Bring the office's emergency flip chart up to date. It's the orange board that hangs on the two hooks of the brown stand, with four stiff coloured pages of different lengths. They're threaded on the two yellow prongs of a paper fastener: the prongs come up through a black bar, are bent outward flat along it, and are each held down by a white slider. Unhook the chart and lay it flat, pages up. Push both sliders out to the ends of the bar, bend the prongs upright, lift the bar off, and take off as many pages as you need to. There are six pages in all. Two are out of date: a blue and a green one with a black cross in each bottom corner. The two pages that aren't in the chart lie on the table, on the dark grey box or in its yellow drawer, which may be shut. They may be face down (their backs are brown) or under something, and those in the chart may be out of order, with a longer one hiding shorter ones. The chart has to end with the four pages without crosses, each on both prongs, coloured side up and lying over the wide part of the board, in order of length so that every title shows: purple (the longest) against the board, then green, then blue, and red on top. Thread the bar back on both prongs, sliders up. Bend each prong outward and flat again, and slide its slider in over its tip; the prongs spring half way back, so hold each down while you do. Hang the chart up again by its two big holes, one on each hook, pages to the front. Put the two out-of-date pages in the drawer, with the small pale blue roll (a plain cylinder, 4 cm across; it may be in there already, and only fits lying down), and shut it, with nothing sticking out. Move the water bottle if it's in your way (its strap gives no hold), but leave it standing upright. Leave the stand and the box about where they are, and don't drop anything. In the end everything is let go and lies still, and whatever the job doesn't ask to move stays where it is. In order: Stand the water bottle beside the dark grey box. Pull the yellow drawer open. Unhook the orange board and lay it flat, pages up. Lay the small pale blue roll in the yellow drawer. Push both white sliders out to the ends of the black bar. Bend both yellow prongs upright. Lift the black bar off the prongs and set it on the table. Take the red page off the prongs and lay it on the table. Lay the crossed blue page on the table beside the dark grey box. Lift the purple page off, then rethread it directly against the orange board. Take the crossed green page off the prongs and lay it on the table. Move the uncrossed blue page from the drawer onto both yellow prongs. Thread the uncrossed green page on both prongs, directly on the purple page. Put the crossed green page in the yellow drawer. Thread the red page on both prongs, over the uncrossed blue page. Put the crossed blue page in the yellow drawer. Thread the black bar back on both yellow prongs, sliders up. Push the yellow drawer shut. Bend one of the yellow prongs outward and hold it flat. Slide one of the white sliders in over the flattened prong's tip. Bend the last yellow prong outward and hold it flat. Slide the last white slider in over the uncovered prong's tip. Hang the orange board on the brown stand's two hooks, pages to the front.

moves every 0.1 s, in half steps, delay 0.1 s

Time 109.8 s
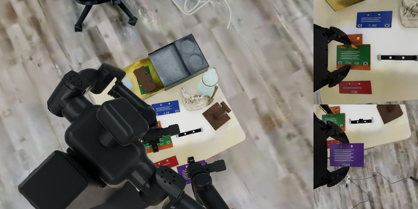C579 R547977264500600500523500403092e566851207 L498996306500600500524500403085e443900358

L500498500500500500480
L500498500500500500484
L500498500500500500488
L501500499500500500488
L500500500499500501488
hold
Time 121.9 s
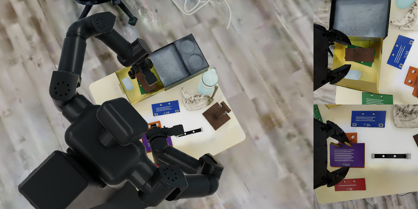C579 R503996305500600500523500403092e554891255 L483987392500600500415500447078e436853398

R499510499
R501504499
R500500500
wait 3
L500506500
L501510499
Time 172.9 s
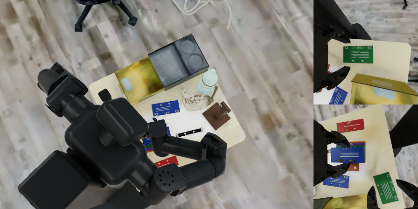C579 R503988310500600500477500597064e560879273 L456992330500600500584500554092e393897357

R499514499
R499514499
R499514499
R499514499
R499516499
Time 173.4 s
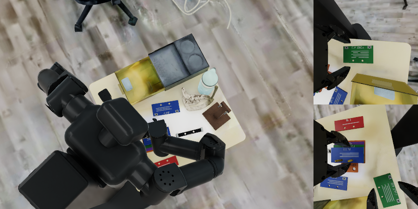C579 R503991310500600500477500597064e559880273 L456992330500600500584500554092e393897357

R499514499
R499508499
hold
R500500500
hold
R500498500
R501496499
hold
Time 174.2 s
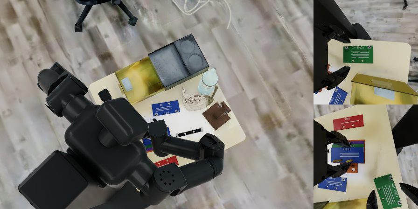C579 R502993310499600500476500597064e558881273 L456992330500600500584500554092e393897357

hold
hold
hold
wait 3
L499510501
L499518501
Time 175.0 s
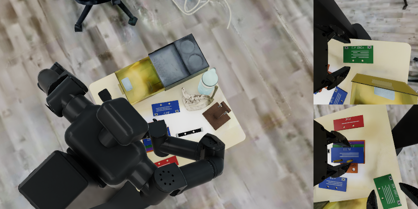C579 R503993309499600500476500597064e559881273 L456993330500600500584500554092e393897357

L496518501
L499514501
L499512501
L499510501
L497510500
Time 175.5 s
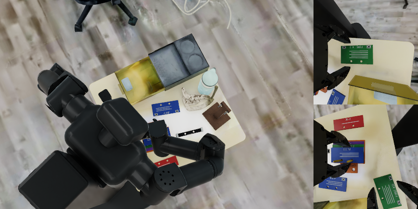C579 R503993309499600500476500597064e559881273 L456996331500600500584500554092e393898356

L499510501
L499508501
L500504500
hold
L500500500500498500493
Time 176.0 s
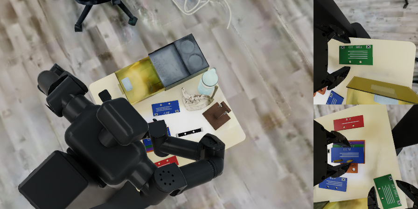C579 R503993309499600500476500597064e559881273 L456998331500600500584500554092e393898355

L499500501500498500493
L500500500500500500494
hold
hold
hold
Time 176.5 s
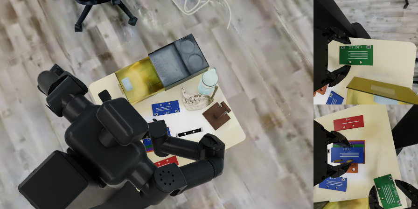C579 R503993309499600500476500597064e559881273 L456998331500600500584500555085e393898355

hold
L501500501500500500480
L499500501500500500480
L499500501500500500484
L500500500500500500488
L500500500500500500488
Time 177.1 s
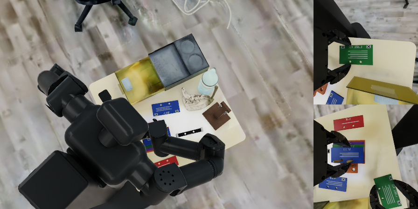C579 R503993309499600500476500597064e559881273 L456998331500600500584500554078e393898356

L499500501500500500488
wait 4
R500500500500500500514 L503470503
R500500500500500500510 L505440506
R500500500500500500508 L508456506
R499466501 L515450513
R499432501 L519426526500502500490
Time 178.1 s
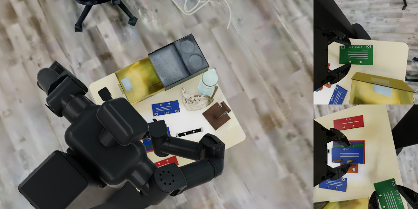C579 R503992309500600500476500597073e559880272 L456989332500600500584500554078e393896359

R503422489 L540428547500504497490e506484533
R508428473 L546448556500504497490e510484532
R514452450500496500491 L551472565501504499490
R515470440500494500491 L551488565
R517480436497494500493 L545494564503504497490
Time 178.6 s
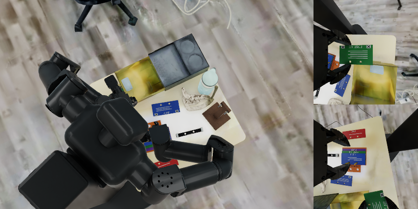C579 R505976303500600501475499597069e566872269 L465977343499600499586501551078e396892367

R518488440 L544496563
R518496440500496500500 L544498563501504499490
R517500438499496499500 L547498563
R515516445499496499500 L547500560501504499490
R513532452500496500500 L548502562e536488527
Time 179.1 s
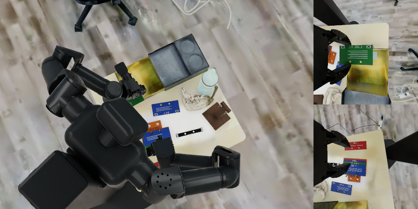C579 R509975288500600500471500596065e571867261 L476976358500600499588501547078e401890373

R515540451 L548502564503504500490e537488529
R509528465497498500500 L535500547
R508536468 L524512532
R510552464500496500500 L523526531500502500490
R513558452 L525526536
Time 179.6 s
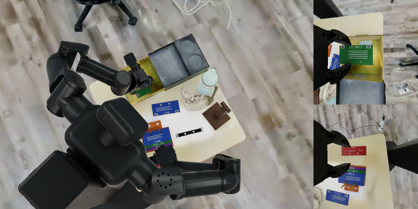C579 R512984279500600501468499595065e571869256 L484979369500600500589500545078e408889377

R507532472 L517536525
R502510490 L511544512
L501544501
L497528500
L497524497
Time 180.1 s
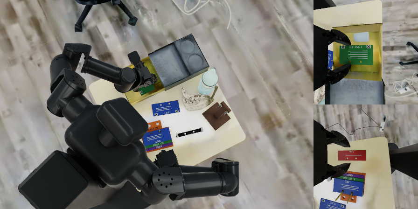C579 R514989275500600500468500595065e570871254 L488988374500600501590500544078e412891375

L500524497
L499524496
L497518497
L499516496
L499514496
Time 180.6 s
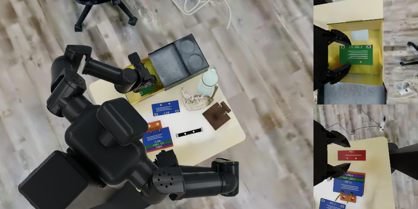C579 R514989275500600500468500595065e570871254 L488993374500600501590500545078e413892374

L499512496
L499512499
L500512497
L499510496
L499506496
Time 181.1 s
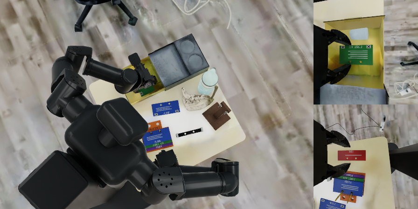C579 R514989275500600500468500595065e570871254 L488995374500600501590500545078e414893373

L499504496
hold
L500502497
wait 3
R496510498
R493518498
R493520498
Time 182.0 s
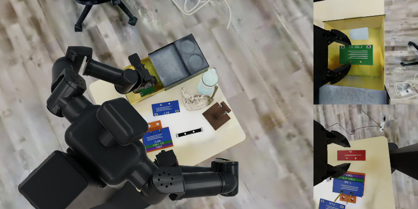C579 R513991274500600500468500595065e570872254 L488996374500600500590500544078e414893373

R496514498
R497512500
R499514501
R499516501
R500514500
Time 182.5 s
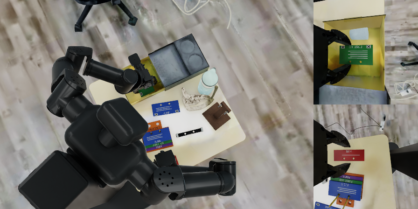C579 R513995274500600500468500595065e568874254 L487996374500600500590500544078e414893373

R499508499
hold
R499500501500498500493
R500500503500498500493
R501500501500500500494
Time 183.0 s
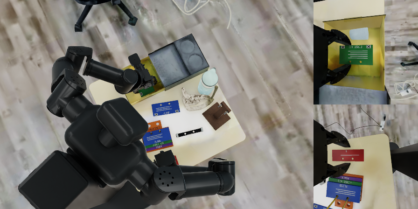C579 R512996274500600500467500594060e568875254 L487996374500600500590500544078e414893373

hold
hold
hold
hold
R501500499500500500480
R501500499500500500480
